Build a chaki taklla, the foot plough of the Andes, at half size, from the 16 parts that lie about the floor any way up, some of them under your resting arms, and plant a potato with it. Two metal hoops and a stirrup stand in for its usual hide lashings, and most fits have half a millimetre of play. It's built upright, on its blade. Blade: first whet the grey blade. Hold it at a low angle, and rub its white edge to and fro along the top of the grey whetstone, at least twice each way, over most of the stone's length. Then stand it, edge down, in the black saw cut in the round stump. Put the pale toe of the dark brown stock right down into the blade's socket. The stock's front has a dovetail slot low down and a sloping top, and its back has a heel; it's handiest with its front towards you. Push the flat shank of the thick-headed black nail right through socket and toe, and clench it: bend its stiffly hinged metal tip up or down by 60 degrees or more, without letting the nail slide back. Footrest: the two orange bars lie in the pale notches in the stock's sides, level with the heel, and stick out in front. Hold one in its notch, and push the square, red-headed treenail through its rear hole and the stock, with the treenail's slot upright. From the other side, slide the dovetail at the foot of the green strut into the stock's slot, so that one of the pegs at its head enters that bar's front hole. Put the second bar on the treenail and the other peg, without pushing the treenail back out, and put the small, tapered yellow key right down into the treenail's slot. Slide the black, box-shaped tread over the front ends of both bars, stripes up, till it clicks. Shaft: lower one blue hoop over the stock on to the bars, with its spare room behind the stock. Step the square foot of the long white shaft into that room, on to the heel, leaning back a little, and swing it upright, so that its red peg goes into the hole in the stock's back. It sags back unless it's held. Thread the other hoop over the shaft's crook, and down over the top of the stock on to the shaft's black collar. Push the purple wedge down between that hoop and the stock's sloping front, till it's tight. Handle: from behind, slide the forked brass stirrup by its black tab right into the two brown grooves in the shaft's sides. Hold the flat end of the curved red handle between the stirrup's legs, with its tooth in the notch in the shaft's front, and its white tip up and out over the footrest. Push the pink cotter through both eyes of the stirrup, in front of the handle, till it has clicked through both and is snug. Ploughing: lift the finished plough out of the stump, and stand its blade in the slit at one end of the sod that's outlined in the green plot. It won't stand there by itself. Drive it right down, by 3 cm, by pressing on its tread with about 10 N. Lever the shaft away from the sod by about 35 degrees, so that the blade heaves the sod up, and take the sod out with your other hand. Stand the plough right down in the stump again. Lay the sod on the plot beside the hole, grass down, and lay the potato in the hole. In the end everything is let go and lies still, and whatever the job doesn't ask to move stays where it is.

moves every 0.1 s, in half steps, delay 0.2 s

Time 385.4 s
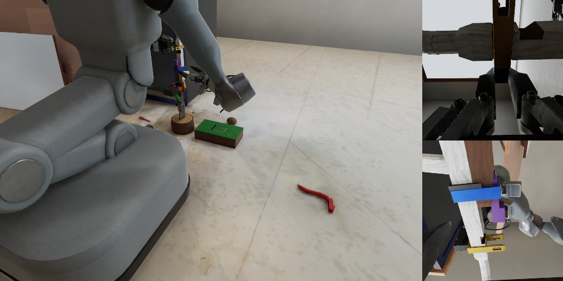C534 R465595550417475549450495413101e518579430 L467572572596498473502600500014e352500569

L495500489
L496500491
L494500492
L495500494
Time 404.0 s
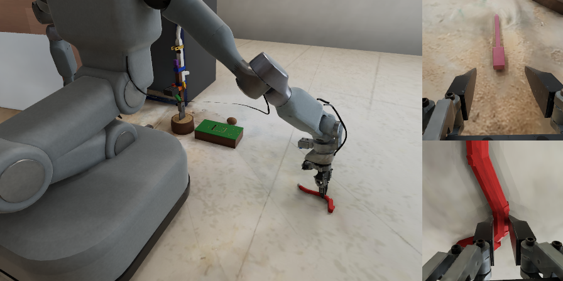C534 R616688424520596482567500574016e533560415 L368680569566575502499504400051e322535550

R507448506
R503472505
R504488505
R503496501
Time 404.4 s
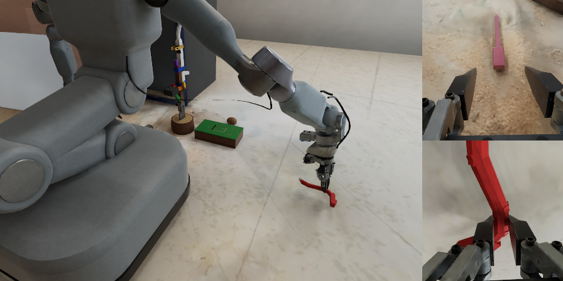C534 R616679423520596482567500574016e533555408 L368680569566575502499504400051e322535550

hold
R503496501
R503496501
R504496500
R504496500
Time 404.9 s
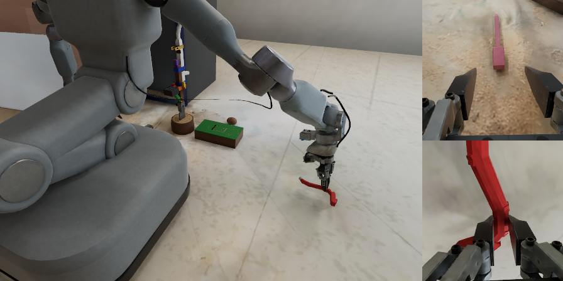C534 R616678424520596482567500575016e533554407 L368680569566575502499504400051e322535550

R504496500
R504496500
R505496502
R505496502
R504496500
R504498500
R504498500
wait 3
L501486502500500500512
L501470502498500501512
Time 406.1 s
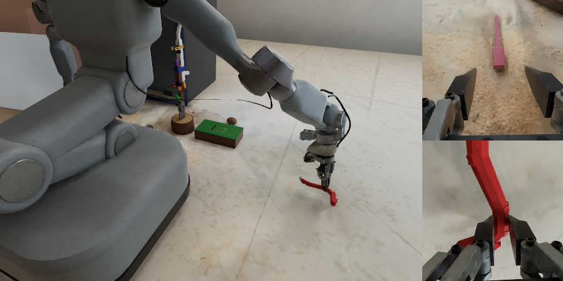C534 R617678424520596482567500574016e533554407 L368680569566575502499504400051e322534550

L500466504498500501508
L501468502e463470478
L500482500e470484479
L503492505
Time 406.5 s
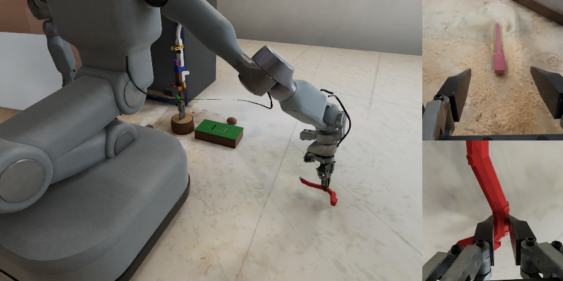C534 R617678424520596482567500574016e533554407 L368675569566575501498503400062e319530550

L504500500
hold
hold
hold
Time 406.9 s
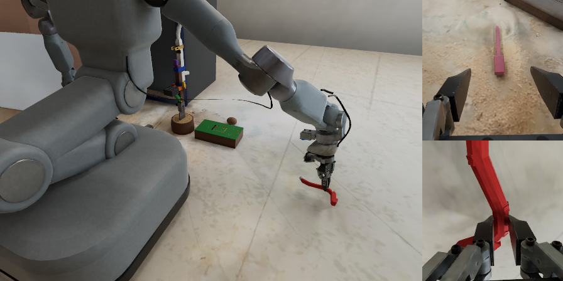C534 R617678424520596482567500574016e534554407 L368673570566575501499503400063e316529548

L506520499499500503475
L511538499497500504475
L519550502498500501483
L517556503498500501495e524556495
L516546501e513546490
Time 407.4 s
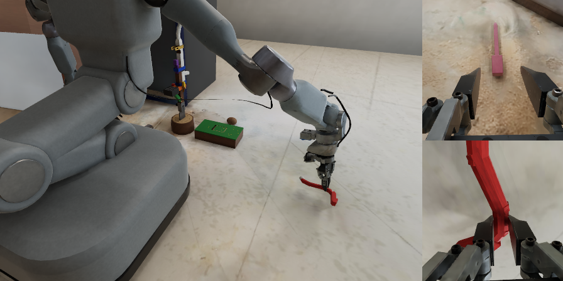C534 R617678424520596482567500574016e534554407 L370678569566575500499502400041e319532549

L516534506
L513524505
L510518502
L504508503501500502463
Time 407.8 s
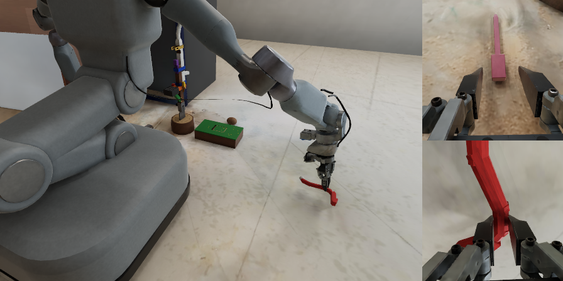C534 R617678424520596482567500574016e534554407 L374686569566576499498501400038e323541548

L502502504500498500463e491504491
L502500504500498500475e489502492
L497500504500500500487
L497500504500500500487
